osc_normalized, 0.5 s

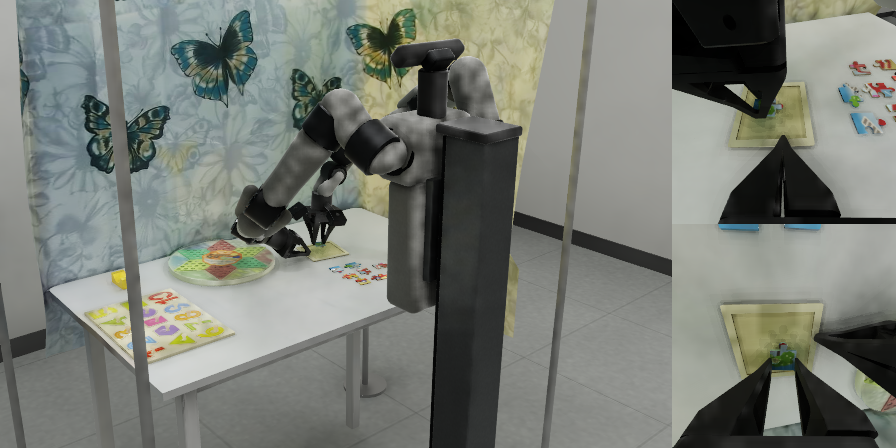R 478 -94 32, 2 10 -100, 20 98 10, 27. L 461 -39 16, -15 -82 -55, -98 21 -5, 0. Camera -1113 1165 818, 72 -60 -34, -64 -77 0

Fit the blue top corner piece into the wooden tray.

[0.088, 0.020, -0.010, 0.023, -0.011, -0.007, 0.52, 0.000, 0.000, 0.000, -0.002, 0.001, 0.001, 1.00]
